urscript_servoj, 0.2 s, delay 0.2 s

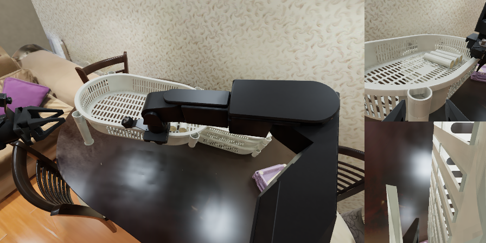R joints -118 22 119 -95 -103 11 75, 447 -92 316, 12 -12 -99, 96 -24 14, 12. L joints 64 -59 -60 86 87 -43 -10, 500 203 382, 40 -92 3, -92 -39 8, 37. Camera 103 -52 776, 67 -20 -71, -15 -98 14
servoj([-2.0671, 0.3877, 2.0775, -1.6587, -1.8040, 0.1938, 1.3120]) # right
rq_move(224) # right
servoj([1.1098, -1.0317, -1.0526, 1.4954, 1.5262, -0.7450, -0.1714]) # left
rq_move(160) # left

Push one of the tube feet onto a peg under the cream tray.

servoj([-2.0679, 0.3797, 2.0622, -1.6934, -1.7926, 0.1663, 1.2815]) # right
rq_move(255) # right
servoj([1.2703, -1.0844, -1.1365, 1.6740, 1.7635, -0.3603, -0.5888]) # left
rq_move(162) # left
